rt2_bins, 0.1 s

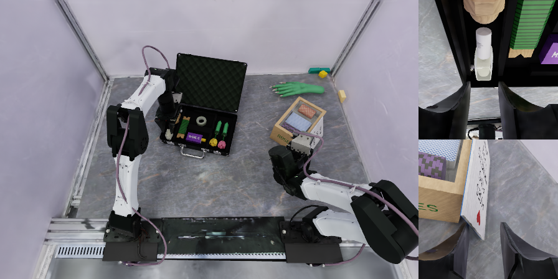R 267 -317 81, 73 -63 -26, -58 -77 26, 36. L 392 213 64, -7 2 -100, -24 -97 -1, 31. Camera -112 15 859, 49 3 -87, 1 -100 -3

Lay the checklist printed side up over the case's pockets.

0 128 128 128 129 128 128 155 128 128 128 128 128 128 171
